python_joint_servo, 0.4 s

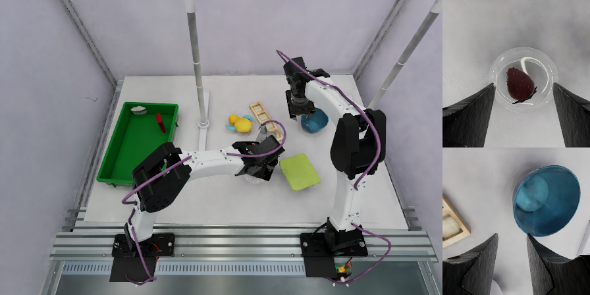R joints 13 119 102 -54 19 6, 444 -254 104, 37 -25 -89, 2 -96 28, 34. L joints -61 117 81 -26 -19 -32, 258 -77 36, 50 -23 -84, -41 -91 1, 69. Camera -118 20 847, 50 3 -87, 0 -100 -4
right.servo_j([0.231, 2.075, 1.779, -0.939, 0.334, 0.103])
right.gripper.move(0.034)
left.servo_j([-1.063, 2.046, 1.409, -0.451, -0.335, -0.552])
left.gripper.move(0.069)

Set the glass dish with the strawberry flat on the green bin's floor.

left.servo_j([-1.064, 1.981, 1.467, -0.543, -0.340, -0.553])
left.gripper.move(0.029)
